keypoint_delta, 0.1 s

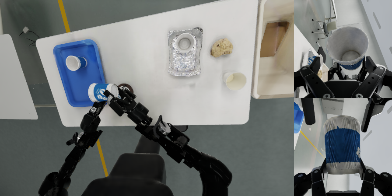R -250 479 -137, -75 -6 65, -3 -99 -12, 62. L -300 496 -181, 51 -2 86, 12 -99 -9, 86. Camera 753, -20 93 -31, 98 22 0

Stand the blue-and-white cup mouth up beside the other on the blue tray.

R503503502505494506512502513 L522492538487483499510494499
